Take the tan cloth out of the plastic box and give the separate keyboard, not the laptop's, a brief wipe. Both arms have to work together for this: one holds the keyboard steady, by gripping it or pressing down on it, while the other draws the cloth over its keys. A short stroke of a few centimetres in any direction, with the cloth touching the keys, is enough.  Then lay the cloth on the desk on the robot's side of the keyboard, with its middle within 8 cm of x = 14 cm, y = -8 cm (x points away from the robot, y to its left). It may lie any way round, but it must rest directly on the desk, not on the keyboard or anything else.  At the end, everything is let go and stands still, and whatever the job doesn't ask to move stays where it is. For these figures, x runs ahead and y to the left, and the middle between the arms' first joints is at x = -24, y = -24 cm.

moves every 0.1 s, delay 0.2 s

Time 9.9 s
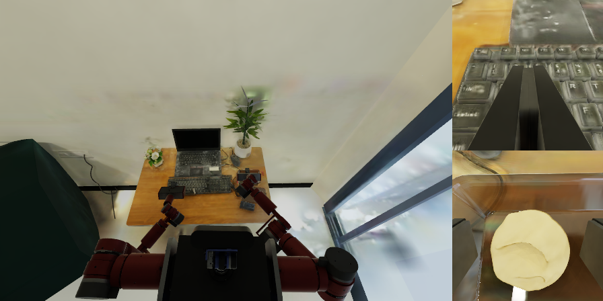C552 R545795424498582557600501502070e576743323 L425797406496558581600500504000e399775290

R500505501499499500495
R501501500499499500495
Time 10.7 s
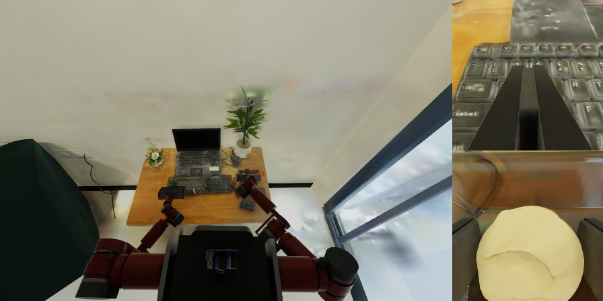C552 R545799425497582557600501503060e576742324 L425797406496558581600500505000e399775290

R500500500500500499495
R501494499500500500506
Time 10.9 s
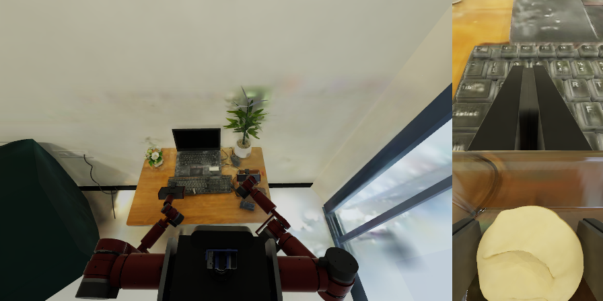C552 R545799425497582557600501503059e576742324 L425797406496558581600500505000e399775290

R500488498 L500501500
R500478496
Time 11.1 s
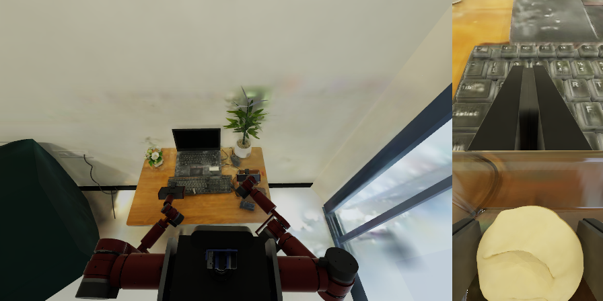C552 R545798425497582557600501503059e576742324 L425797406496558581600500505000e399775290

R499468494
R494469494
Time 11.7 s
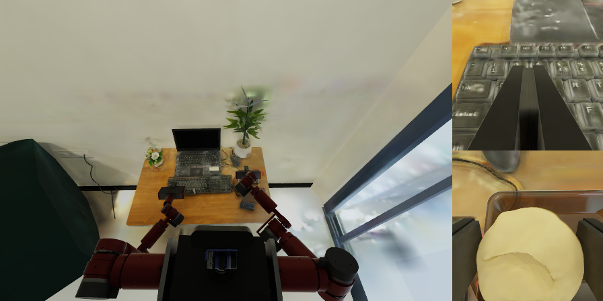C552 R543784421497582556600502503059e577742324 L425797406496558581600500505000e399775290

hold
hold
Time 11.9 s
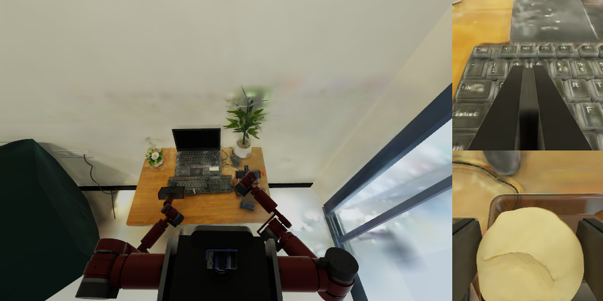C552 R542783422497582557600501503059e577742325 L425797406496558581600500505000e399775290

hold
R485501495500493500500
R469501490501486500500
R457502486502481500500 L500501500
R451504484501478500500
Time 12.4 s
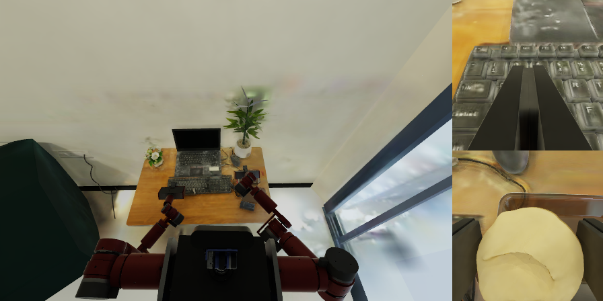C552 R540783421495582557600501507059e577742325 L425797406496558581600500505000e399775290

R458511486501481501500
R466516489501484501500
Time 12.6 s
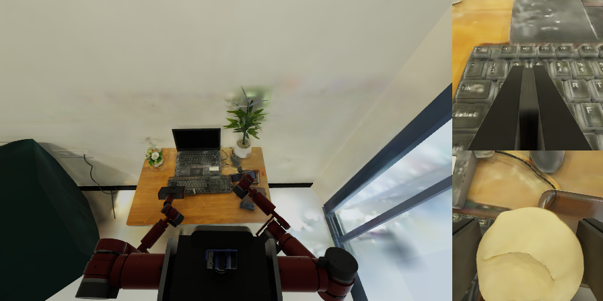C552 R529784418484581556597501526059e575743323 L425797406496558581600500504000e399775290

R475522490500488500500
R480523492500491500500e501499500
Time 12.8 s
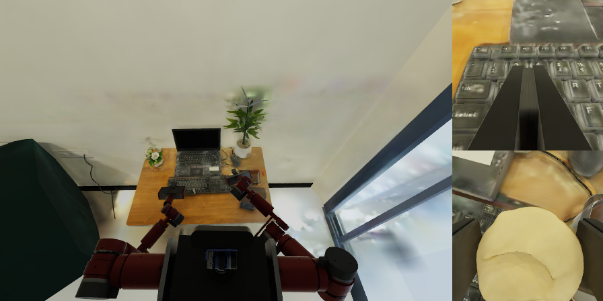C552 R520786416476580555592501539059e573743322 L425797406496558581600500504000e399775290

R487519494500495500500e503498502
R498514499
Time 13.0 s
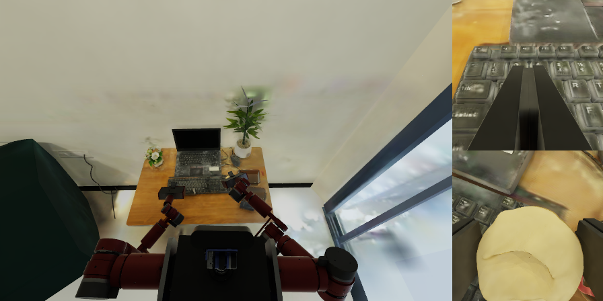C552 R516789415472580553589501545059e572743321 L425797406496558581600500504000e399775290

R494508496
R491504493
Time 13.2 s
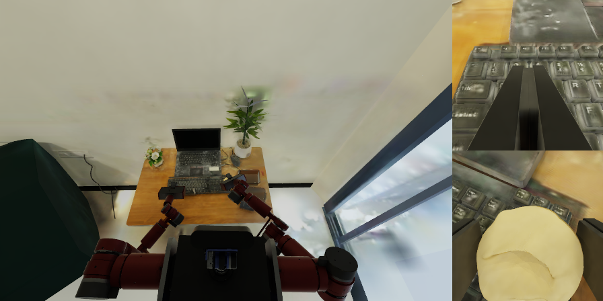C552 R512794413470580552587501549059e573743321 L425797406496558581600500504000e399775290

R487502492
R485502491e496495500
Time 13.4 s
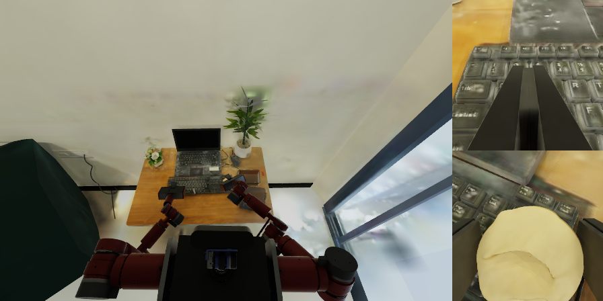C552 R511795413470580552587501549059e572743321 L425797406496558581600500504000e399775290

R484502490e496495501
R486501491
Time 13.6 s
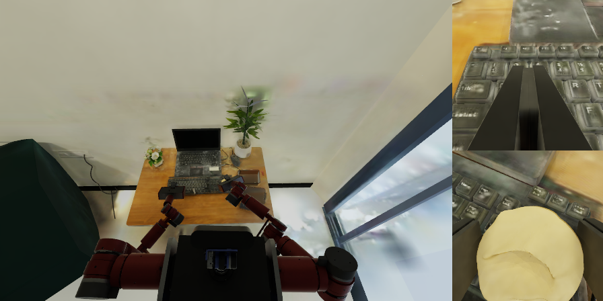C552 R509795412470580552587501549059e571743320 L425797406496558581600500504000e399775290

R485501490
R486501491
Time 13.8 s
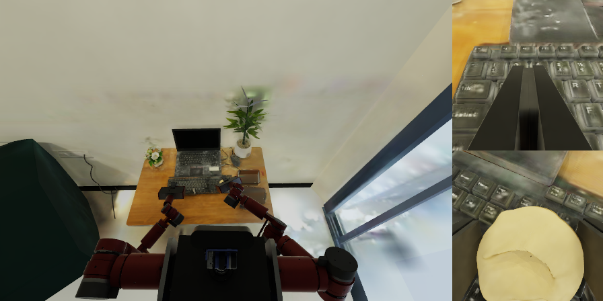C552 R505795409470580552587501549059e570741320 L425797406496558581600500504000e399775290

R489501493
R491500494
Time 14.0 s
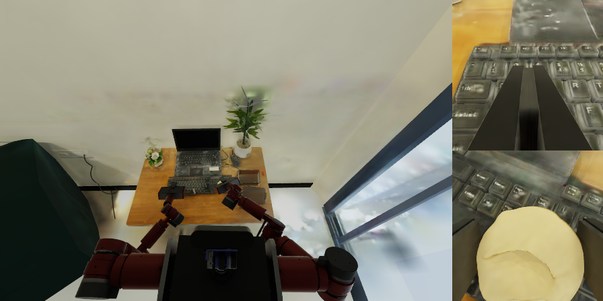C552 R503795408470580552587501549059e568741320 L425797406496558581600500504000e399775290

R495500496
R499501498e502498503
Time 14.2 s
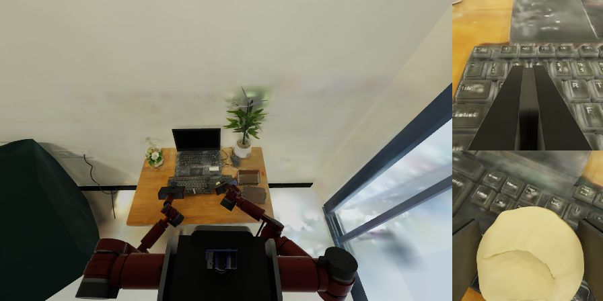C552 R500795406470580552587501549059e566740319 L425797406496558581600500504000e399775290

Re503498503
R502501501
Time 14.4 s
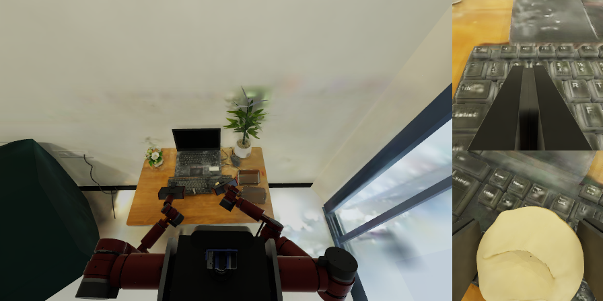C552 R499795406470580552587501549059e566740319 L425797406496558581600500504000e399775290

hold
hold
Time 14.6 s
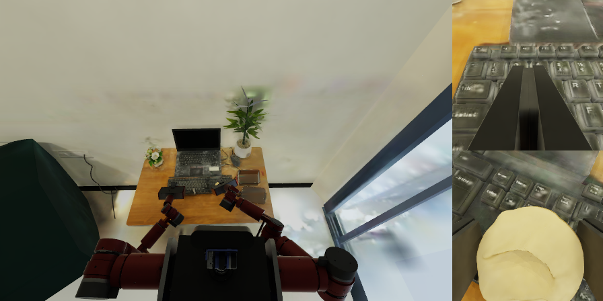C552 R499795406469580552587501549059e566740319 L425797406496558581600500504000e399775290

hold
R497494496500499500500 L500499500
R494488492500497500500 L500497500
R484491481501492501500 L499493498
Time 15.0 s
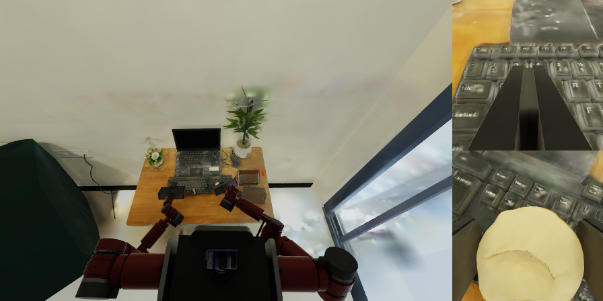C552 R499795405470580552587501549059e566740319 L425797406496558581600500505000e399775290

R476495471502488501500 L499490497
R470499462502484501500 L497487495500500500540
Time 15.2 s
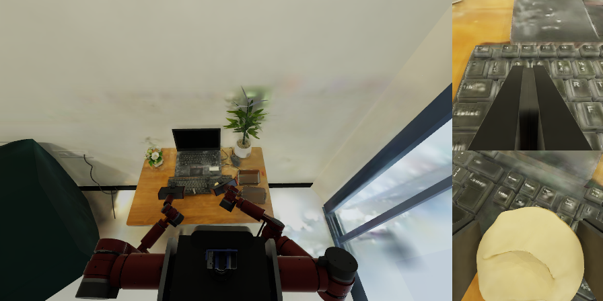C552 R496792403467580551585501553059e567741319 L425797406496558581600500505000e399775290

R465499456502482502500e508509497 L495484493500500500540
R464504454501482502500e507507498 L494483492501500500540
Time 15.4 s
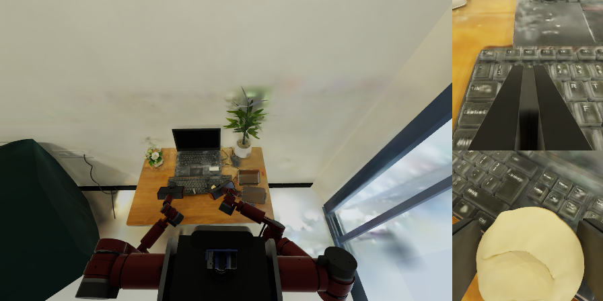C552 R492791398464579549581501558059e568743318 L425795405496558581600500505000e399775290

R467509457502482501500 L494482491501500500540
R468512459502485502500 L494483491500500500527
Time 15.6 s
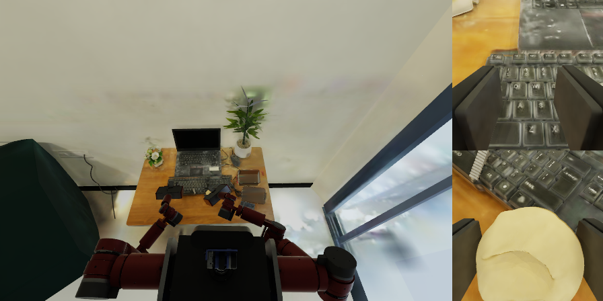C552 R482791386454577544570501572059e570745317 L423791403496558581600500505043e398775290

R471515462501489502500 L495485492500500500508
R480516473500494501500e497500498 L497489494
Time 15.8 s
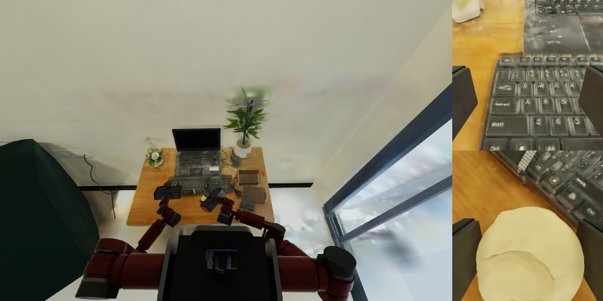C552 R475793378448576539560500580059e569747315 L421787401495558581600501505073e398776289

R487516483e499497502 L498492496
R496512495 L499496498
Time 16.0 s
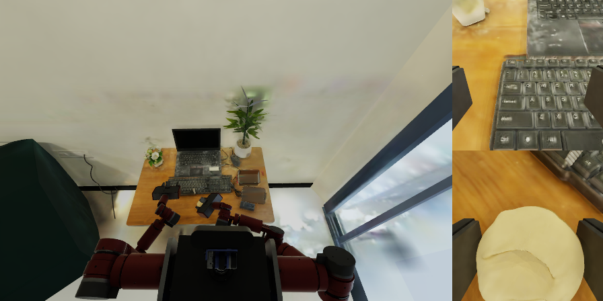C552 R469796371444575535555501584059e568748313 L420785400495558581600501505077e397776289

R498508497
R499504498
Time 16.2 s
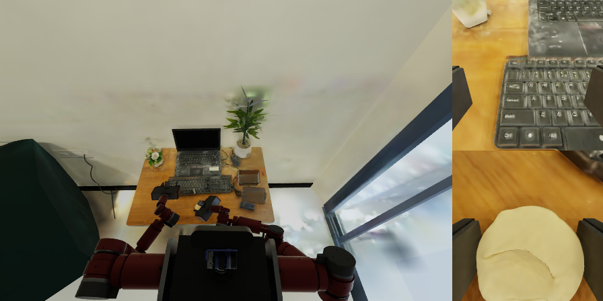C552 R467799368444575535554501584059e568747313 L420783399495558581600501505077e397776289

Re503497505
Re503497505
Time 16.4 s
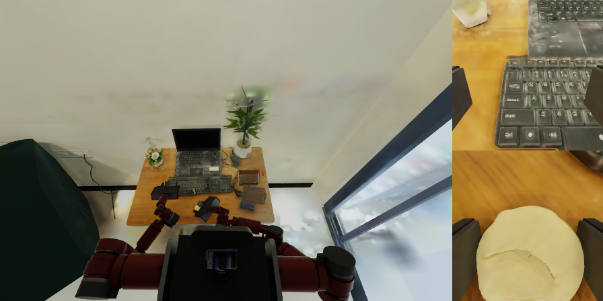C552 R467800368444575535554501584059e567747313 L420783399495558581600501505077e397776289

R501501501
hold
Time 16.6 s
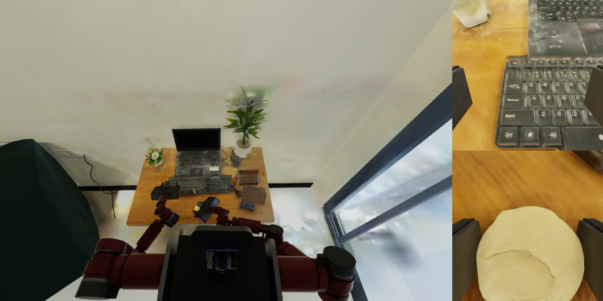C552 R466800367443575535554501584059e567747313 L420783399495558581600501505077e397776289

hold
R501500500500500500519
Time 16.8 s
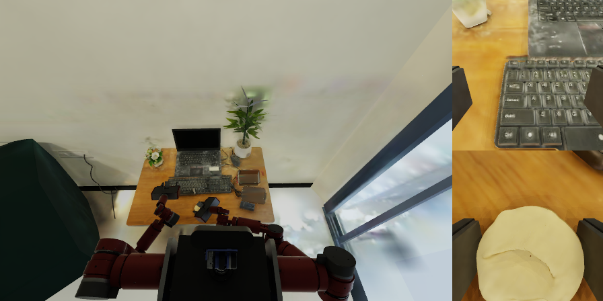C552 R466800367443575535554501584059e568746314 L420783399495558581600501505077e397776289

R501500500500500500519
R503495498500500500507
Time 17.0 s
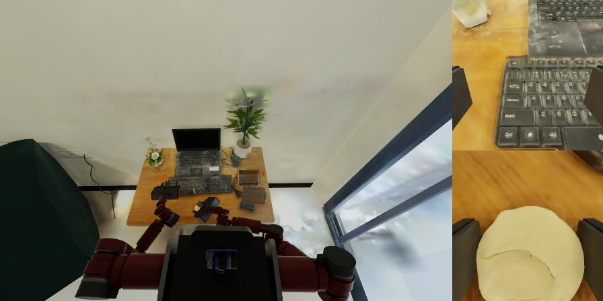C552 R466801368444575535554501584065e568746314 L420783399495558581600501505077e397776289

R506490497e513497513
R511481494e520497517
